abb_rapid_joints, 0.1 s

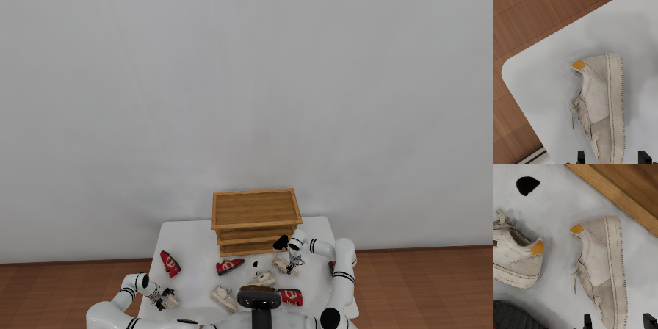R joints 64 76 -155 -81 83 70 19, 323 -233 103, -3 -9 -100, 65 -76 5, 62. L joints -14 -45 138 87 -100 -51 -61, 209 437 103, 0 -10 -100, 86 -51 5, 62. Camera -85 46 1366, 70 -4 -72, -6 -100 -1
T_ROB_R: MoveAbsJ [63.9,75.8,-154.6,-81.2,83.4,69.5,18.8], vmax, fine, tool0;
T_ROB_R: g_MoveTo 62.0;
T_ROB_L: MoveAbsJ [-13.8,-44.7,138.2,87.4,-99.6,-50.6,-60.8], vmax, fine, tool0;
T_ROB_L: g_MoveTo 62.0;

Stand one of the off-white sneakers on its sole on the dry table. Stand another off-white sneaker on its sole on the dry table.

T_ROB_R: MoveAbsJ [63.6,76.3,-154.9,-81.0,82.9,69.1,18.9], vmax, fine, tool0;
T_ROB_L: MoveAbsJ [-13.8,-45.3,138.5,87.1,-99.1,-50.3,-60.5], vmax, fine, tool0;
